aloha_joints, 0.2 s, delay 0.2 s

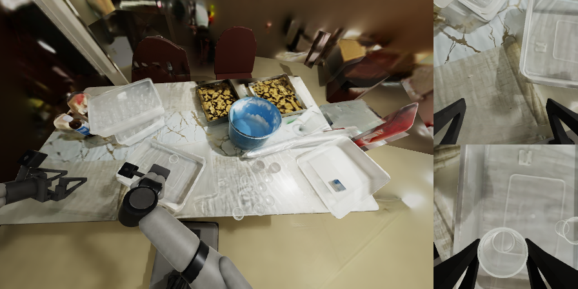R joints -15 29 -45 -122 -18 66 -52, 457 16 117, 14 44 -89, 95 -31 0, 47. L joints 15 39 24 -146 31 89 -18, 452 285 187, 51 -14 -85, -26 -97 0, 89. Torso joints 669. Base. Camera 371 -245 621, 45 3 -89, 3 -100 -2
[0.261, 0.682, 0.417, -2.551, 0.532, 1.555, -0.323, 0.99, -0.265, 0.500, -0.778, -2.131, -0.321, 1.160, -0.907, 0.52, 0.669, 0.000, 0.000, 0.000]

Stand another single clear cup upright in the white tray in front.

[0.261, 0.682, 0.417, -2.551, 0.532, 1.555, -0.323, 1.00, -0.219, 0.430, -0.805, -2.039, -0.348, 1.126, -0.863, 0.50, 0.669, 0.000, 0.000, 0.002]
